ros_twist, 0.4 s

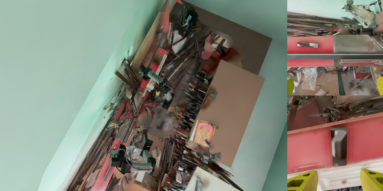R 352 -450 153, 0 0 -100, -16 -99 0, 46. L 277 356 395, 45 0 -89, 2 -100 0, 94. Camera 237 -117 1578, 4 -8 -100, -90 -43 0

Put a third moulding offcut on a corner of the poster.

right_twist: {linear: {x: 0.006, y: -0.004, z: -0.069}, angular: {x: 0.00, y: 0.00, z: 0.00}}
right_gripper: {position: 0.046}
left_twist: {linear: {x: 0.000, y: 0.000, z: 0.000}, angular: {x: 0.00, y: 0.00, z: 0.00}}
left_gripper: {position: 0.094}
